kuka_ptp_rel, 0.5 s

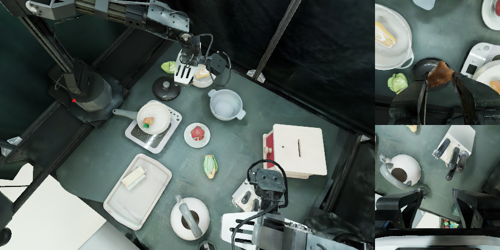R joints 17 -10 13 0 86 83, -93 -177 226, 1 -1 -100, 42 -91 1, 47. L joints 35 3 18 1 68 16, 201 185 131, 1 -2 -100, -95 -31 -1, 27. Camera -115 -31 730, 29 19 -94, 55 -83 0

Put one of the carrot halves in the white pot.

R: GRIP(45.9)
L: PTP_REL {A1 5.00, A2 8.87, A3 -12.39, A4 -0.12, A5 3.43, A6 44.76}
L: GRIP(0.0)
